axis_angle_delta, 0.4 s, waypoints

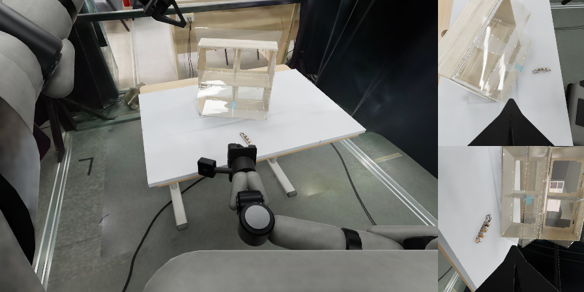R 484 7 97, 97 6 -25, 25 1 97, 0. L 679 155 355, 20 -68 -70, -96 -28 0, 0. Base. Camera 63 60 536, 69 0 -72, 0 -100 0

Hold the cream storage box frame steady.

right position: 0.0 0.0 0.0
left position: 0.0 0.0 0.0; rotation: 0.83 -0.23 -0.51 0.1
base: 1.2 1.6 -1.0
